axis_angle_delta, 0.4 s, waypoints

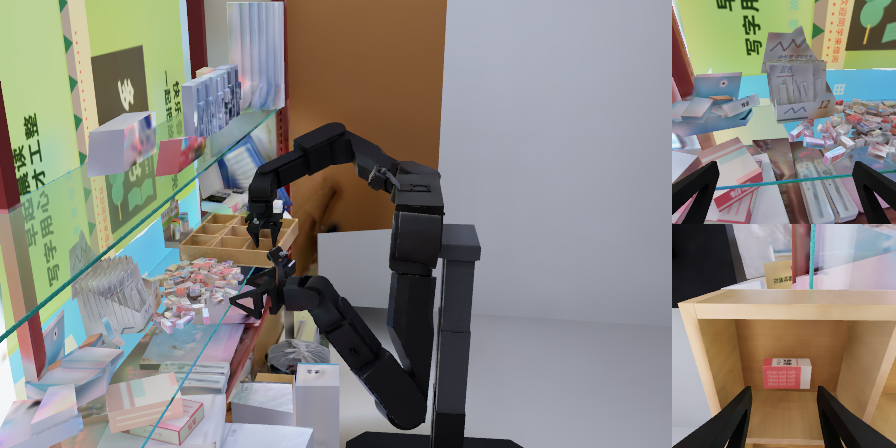R 548 -240 46, -2 0 -100, 100 -8 -2, 48. L 496 280 142, 98 -15 -9, -15 -99 0, 99. Base. Camera 164 1639 806, 9 -94 -34, -100 -9 0

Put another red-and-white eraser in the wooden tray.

right position: 1.9 1.5 3.2; rotation: 0.04 -0.11 -0.99 12.4; gripper: 4.8
left position: 0.0 0.0 0.0; rotation: -0.55 0.83 -0.09 0.2
base: 0.0 0.0 0.0
